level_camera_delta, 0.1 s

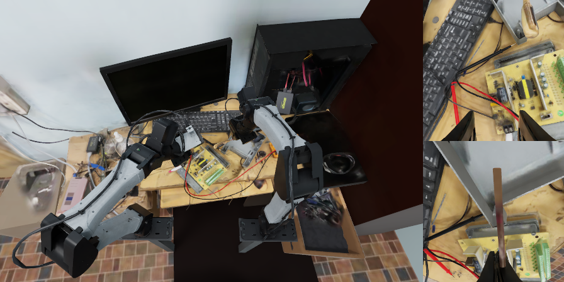R 106 761 469, -24 96 14, 48 25 -84, 2. L -72 705 394, 43 73 53, 50 29 -81, 35. Camera 893, 1 86 51, 100 -2 0

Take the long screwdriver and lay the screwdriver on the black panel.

R532488504503489497498 L484517486492504499501
